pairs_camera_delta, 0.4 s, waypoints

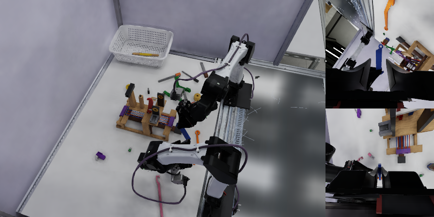R 72 69 1031, -71 34 62, 35 -59 72, 8. L 89 147 1027, 54 -12 83, -80 21 56, 43. Camera 1074, -1 -57 -82

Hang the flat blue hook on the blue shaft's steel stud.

R: position x=-50 y=-176 z=+4 rotation rx=+4.4 ry=+0.0 rz=-1.4 grip=-8 | L: position x=+0 y=+0 z=+0 grip=+1
